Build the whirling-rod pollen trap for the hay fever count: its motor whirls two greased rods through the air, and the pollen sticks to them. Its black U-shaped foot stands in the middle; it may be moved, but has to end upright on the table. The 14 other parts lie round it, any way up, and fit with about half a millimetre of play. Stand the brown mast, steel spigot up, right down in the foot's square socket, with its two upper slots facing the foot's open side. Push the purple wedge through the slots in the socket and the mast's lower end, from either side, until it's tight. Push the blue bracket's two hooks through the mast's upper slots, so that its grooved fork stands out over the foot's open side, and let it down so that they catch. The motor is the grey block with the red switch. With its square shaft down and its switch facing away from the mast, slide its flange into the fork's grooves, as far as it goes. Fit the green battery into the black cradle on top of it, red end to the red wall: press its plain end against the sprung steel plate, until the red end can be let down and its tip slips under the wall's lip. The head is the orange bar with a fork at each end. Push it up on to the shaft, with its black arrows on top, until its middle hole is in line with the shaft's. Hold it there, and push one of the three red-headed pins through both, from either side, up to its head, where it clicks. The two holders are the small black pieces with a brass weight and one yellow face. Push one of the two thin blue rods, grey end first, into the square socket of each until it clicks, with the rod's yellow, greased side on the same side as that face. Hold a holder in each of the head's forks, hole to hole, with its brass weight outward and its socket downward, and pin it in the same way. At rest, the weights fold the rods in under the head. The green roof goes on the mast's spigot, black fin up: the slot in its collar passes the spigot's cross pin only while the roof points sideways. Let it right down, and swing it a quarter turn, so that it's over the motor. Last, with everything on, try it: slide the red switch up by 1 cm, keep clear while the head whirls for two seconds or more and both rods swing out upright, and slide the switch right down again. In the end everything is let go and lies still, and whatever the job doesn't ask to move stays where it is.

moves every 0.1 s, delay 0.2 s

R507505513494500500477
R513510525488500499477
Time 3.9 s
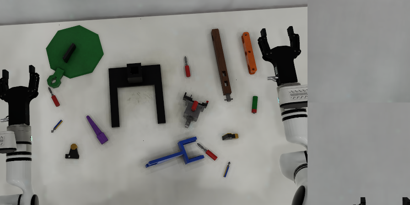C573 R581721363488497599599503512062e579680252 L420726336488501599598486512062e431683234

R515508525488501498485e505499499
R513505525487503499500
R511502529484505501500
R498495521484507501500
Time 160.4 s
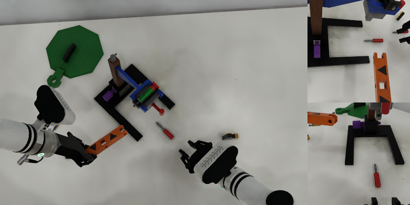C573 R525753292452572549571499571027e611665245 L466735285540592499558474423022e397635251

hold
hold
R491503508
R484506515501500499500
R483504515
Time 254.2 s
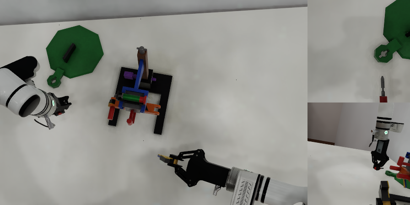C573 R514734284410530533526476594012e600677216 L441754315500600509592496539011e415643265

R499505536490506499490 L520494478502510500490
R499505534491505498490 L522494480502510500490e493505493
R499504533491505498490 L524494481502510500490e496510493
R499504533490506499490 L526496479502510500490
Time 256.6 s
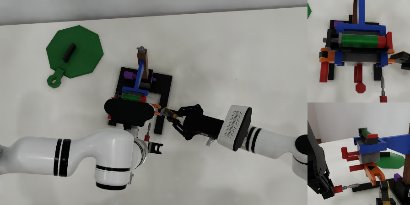C573 R514738310416542536540503592012e601675239 L500737291508598520598495482011e437648272

L505496505
L505496504
L504496504
L502497503
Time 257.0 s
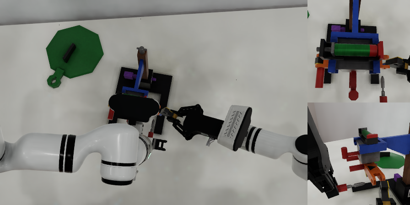C573 R514738310416542536540503591012e601675239 L502735293508598520598495482011e439647273

L501498502
hold
hold
hold
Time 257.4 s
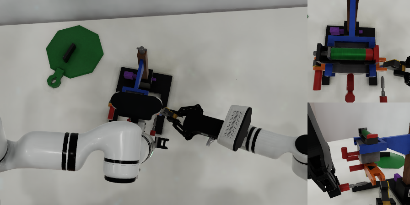C573 R514738310416542536540503591012e601675239 L503734293508598520598496482011e440646273

hold
R498500500499500499490
R497500499499499498490
R495499500
R495499501
R496499499
R496499497
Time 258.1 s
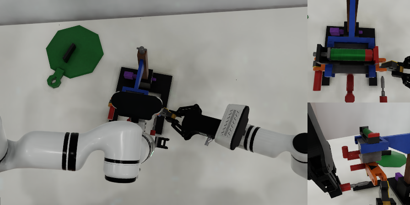C573 R513738310417544535540503592012e602675240 L503734293508598520598496482011e440646273

R497499499502493500490
R498500501503487499490
R496497505504484500490
R493497505504483500490
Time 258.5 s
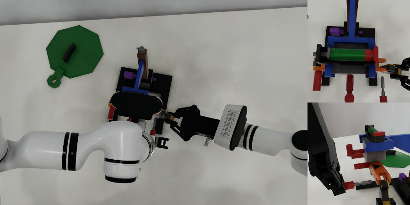C573 R512739309415544530533500594012e600674243 L503734293508598520598496482011e440646273

R492497504502491500490
R490496502501497501490
R493498500
R494499501
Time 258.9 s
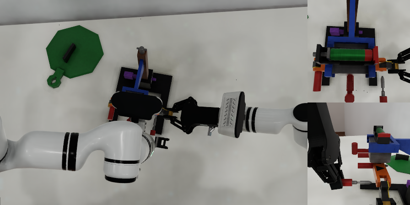C573 R511738311412544517517496598012e595672254 L503734293508598520598496482011e440646273

R495499501
R497499500
hold
hold
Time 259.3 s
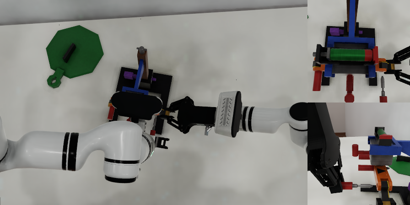C573 R509738312412544517517496598012e594673255 L503734293508598520598496482011e440646273

hold
hold
R499499500499500500490
R499499500498501501490
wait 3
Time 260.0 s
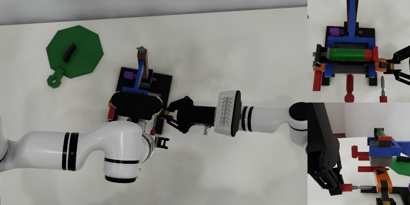C573 R508738312411543517517497598012e594673255 L503734293508598520598496482011e441646273

hold
L499500503500499503490
L499499506500499506490
L502499505500500504490
L503499504
L502500505
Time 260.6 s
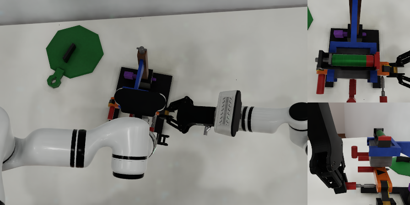C573 R508738312411543517517497598012e594673255 L503734295503598520599500483011e444645274

L502500505
L501500506
L501500506
L502500507
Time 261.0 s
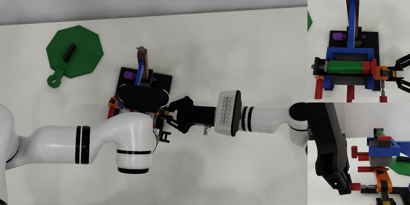C573 R508738312411543517518497598012e594673255 L503734297502598520599501483011e445645274

L501500507
L501500507
L501500508
L501500508
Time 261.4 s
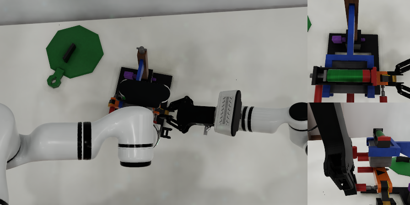C573 R508738312411543517518497598012e594673255 L504734300503598520598501483011e446644274

L501500508
L501500508
L501500508
L500500505
